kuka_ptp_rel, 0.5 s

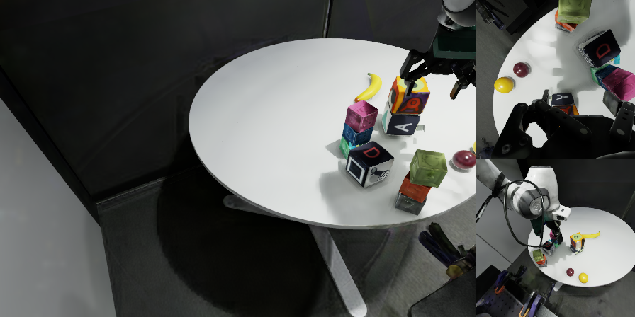R joints 5 17 -12 -137 9 155 26, 505 -68 218, 2 0 -100, 64 77 1, 88. Camera 142 544 655, 66 -24 -71, -43 -90 -9

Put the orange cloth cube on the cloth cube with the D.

PTP_REL {A1 -4.66, A2 8.71, A3 0.74, A4 12.82, A5 1.45, A6 -4.28, A7 -5.55}
GRIP(87.9)
